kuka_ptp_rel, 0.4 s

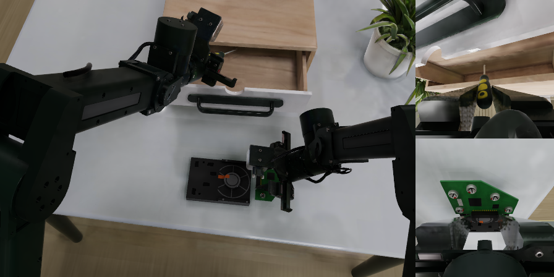R joints 10 134 70 -15 -31 -77, 368 -92 59, 1 57 -82, -100 3 0, 42. L joints -19 128 83 11 7 4, 555 37 229, 71 -39 -59, 47 88 -1, 19. Camera 81 12 817, 44 3 -90, 9 -100 1

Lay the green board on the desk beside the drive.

R: PTP_REL {A1 -1.69, A2 4.38, A3 0.69, A4 2.55, A5 -0.21, A6 -1.92}
R: GRIP(20.0)
L: PTP_REL {A1 2.61, A2 4.87, A3 9.47, A4 -12.53, A5 5.48, A6 7.42}
L: GRIP(14.0)
